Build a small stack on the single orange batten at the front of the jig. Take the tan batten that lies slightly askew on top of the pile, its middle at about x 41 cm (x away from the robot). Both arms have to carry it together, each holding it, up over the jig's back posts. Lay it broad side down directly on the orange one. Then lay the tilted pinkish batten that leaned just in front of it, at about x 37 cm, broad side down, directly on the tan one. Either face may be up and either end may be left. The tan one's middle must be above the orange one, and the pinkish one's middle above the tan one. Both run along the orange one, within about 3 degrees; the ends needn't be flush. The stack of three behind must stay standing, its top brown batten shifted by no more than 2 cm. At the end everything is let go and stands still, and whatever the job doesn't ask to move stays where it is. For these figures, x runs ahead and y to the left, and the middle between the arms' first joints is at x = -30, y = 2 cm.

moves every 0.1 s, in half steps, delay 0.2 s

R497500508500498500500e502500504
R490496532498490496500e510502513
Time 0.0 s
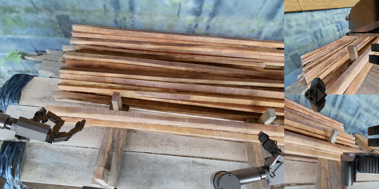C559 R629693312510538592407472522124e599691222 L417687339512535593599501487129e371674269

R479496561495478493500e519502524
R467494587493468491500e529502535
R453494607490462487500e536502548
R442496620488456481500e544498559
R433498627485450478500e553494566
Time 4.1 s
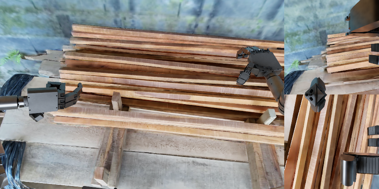C559 R620695397483598510454502411124e654644279 L403695375458561567583495556129e382677279

L463532589472434473500e547496540
L470532580472436469500e548492542
L479530575476438469500e550488542
L491526570478442470500e549486540
L502522562480446470500e547482540
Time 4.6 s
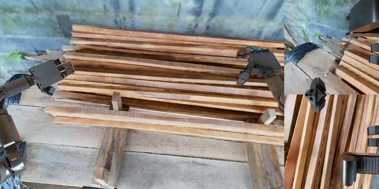C559 R620695397483598510454502411124e654644279 L394704398453587516532500595129e394675290

L509518555484450472500e547480536
L515512553487454473500e545478535
L522506546489460475500e540476533
L525500541491466479500e538478528
L527496537496472482500e533478524
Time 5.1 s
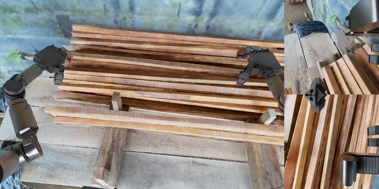C559 R620695397483598510454502411124e654644279 L397709413480597485488513598129e406670299

L522494532498476486500e529482519
L519494524499480488500e522484515
L514492518499486492500e516488512
L509494511500494496500e509492507
L504498503e504496503
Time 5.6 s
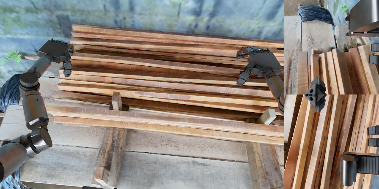C559 R620695397483598510454502411124e654644279 L402708420497598480469518593129e413666304

hold
hold
hold
hold
L498512502498500500460
L499522504498500500460
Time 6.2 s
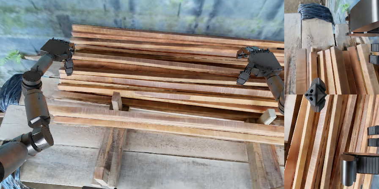C559 R620695397483598510454502411124e654644279 L404708420497598479469519593129e414665305

L499520506498500500487
L500514504498500500482
L500512502498500500495
L500514502498500500492
L500514502
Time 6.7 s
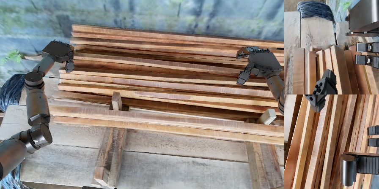C559 R620695397483598510454502411124e654644279 L403713421497597477469521593058e413663307

L500514502498498500500
L500512502
L500510502498500500500
L500510502
L500508502498500498500
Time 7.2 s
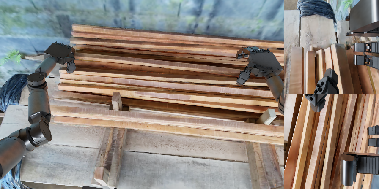C559 R620695397483598510454502411124e654644279 L403717422496597475469523592055e413661308

hold
L500502500
L498506500
L500508500
L500506500
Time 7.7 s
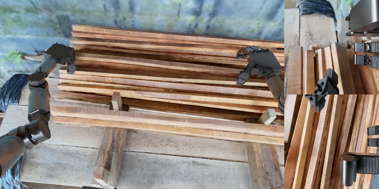C559 R620695397483598510454502411124e654644279 L403719422497597474469524592055e413659309

L500504502
L500504502
L500504500
L500504500
L500504500
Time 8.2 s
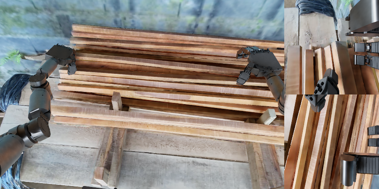C559 R620695397483598510454502411124e654644279 L404720422497597474469524592055e413658310

L500504500
L500504502
hold
L500502500500500500496
L500504500
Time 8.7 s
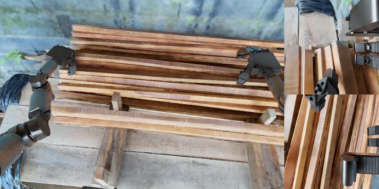C559 R620695397483598510454502411124e654644279 L403721422497597474469524592055e413657311

L500504500
L500504500
hold
L502500500500500500460
L500500500500500500460
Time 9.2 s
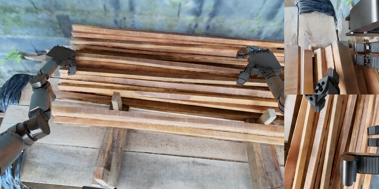C559 R620695397483598510454502411124e654644279 L403722422497597474469524592040e413657311

L500500500500500500480
L500500500500500500480
L500500500500500500480
hold
hold
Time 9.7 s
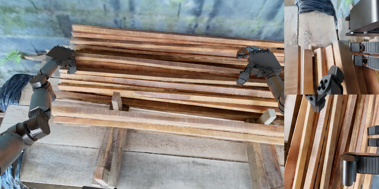C559 R620695397484598510454502411119e654645278 L403722422497597474469524592030e413659310

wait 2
R500506502500500498492 L500490500502500500490
R500514504500500498492 L500480498506500501490
R502514504500500500489 L499480494506500503490
R498510502500500500486e491526491 L501478492506500503490
R500508502e491526491 L499478492506500503490
R500508502 L499476494506500501490
R500508502 L501478492506500501490
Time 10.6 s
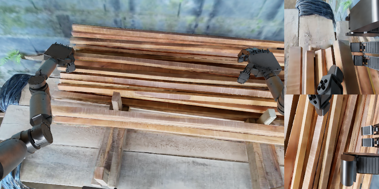C559 R621697398484598511454503411097e652648278 L403715421496598481468517593029e414664305

R498508502 L501476494506500503490
R500506500 L500486496
R500506500500498500488 L501488494504500501490
R500508502500500500488 L501478492506500501490
R500508502 L501476490506500501490
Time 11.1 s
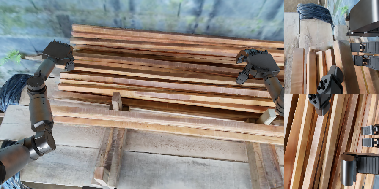C559 R621699398484598511455503411088e651650278 L404710420494599486468512594029e416668301

R500506502 L501476490506500501490
R500506502 L503476490506500501490
R498508502 L503476490506500501490
R498508502 L501478492506500501490
R500506502500498500489 L501478490506500501490
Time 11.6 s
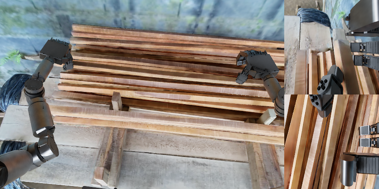C559 R621701399484598511454503411084e649652278 L404702417492599492468505595029e418673297

R500506502500500502489 L500476488506500501490
R500508500 L501478490506498501490
R500508500 L501478490506498503490
R500506502 L502476488506500503490
R500506502 L502476488506500501490
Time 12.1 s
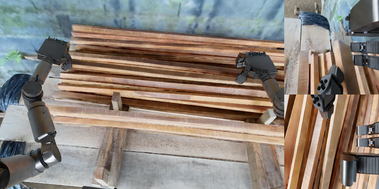C559 R621703399484598511454502411071e647654278 L404696414491600498467499594029e420675293

R500506502 L501478490
R500504500 L501486494502500502490
R498504500500498500494 L501488494504500501490
R500504500500500500494 L501486492506500499490
L499484492
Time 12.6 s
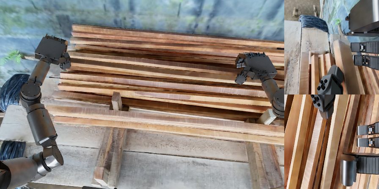C559 R621704400483598511455502411071e646655278 L405690412490599502467494594029e421677291

R500502502 L501486492502500502490
L501488494504500501490
L501490494
R500502500 L501490496502500502490
L500492496
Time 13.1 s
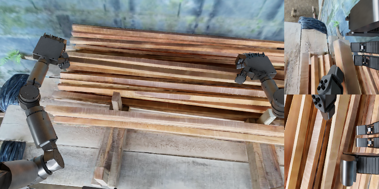C559 R621705400484598511454502411065e645655278 L405687410489599506467491594029e422678289

L500492496502500500490
L501492496
R500502500 L501494496502500500490
L500494496
L502494498
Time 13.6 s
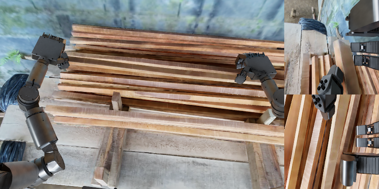C559 R621705400484598511454502411065e645655278 L405685409488599507467489594029e422679288

L502494498502500502490
R500502500 L500496498
L500496498
L500496498
L500496498
